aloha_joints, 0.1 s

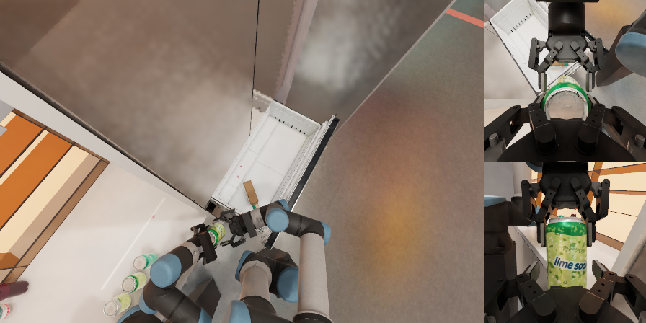R joints -227 -102 145 -61 -39 182, 291 -84 431, 15 97 -19, 97 -11 21, 85. L joints -243 -109 137 -144 -95 35, 288 -58 468, 13 -43 -89, -97 11 -19, 63. Camera 233 -170 1432, 27 -13 -95, -46 -89 0
[-4.238, -1.907, 2.388, -2.510, -1.651, 0.615, 0.74, -3.954, -1.780, 2.532, -1.065, -0.684, 3.180, 1.00]

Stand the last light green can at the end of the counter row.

[-4.239, -1.907, 2.389, -2.510, -1.650, 0.614, 0.56, -3.992, -1.774, 2.520, -1.044, -0.722, 3.160, 0.99]
